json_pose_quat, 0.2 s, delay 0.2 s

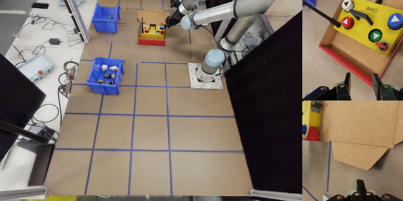R 233 -440 73, 8 70 -71, 8 -72 -69, 0. L 310 4 177, 52 -10 -85, -78 -44 -43, 36. Camera 465 1133 1020, -3 -46 -89, -100 -1 3
{"right": {"position": [0.233, -0.440, 0.073], "rotation": [0.375, -0.925, -0.024, -0.052], "gripper": 0.000}, "left": {"position": [0.310, 0.004, 0.177], "rotation": [0.103, -0.810, 0.517, -0.258], "gripper": 0.036}}

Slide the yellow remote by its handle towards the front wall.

{"right": {"position": [0.222, -0.432, 0.066], "rotation": [0.386, -0.915, -0.022, -0.112]}, "left": {"rotation": [0.103, -0.809, 0.517, -0.259]}}
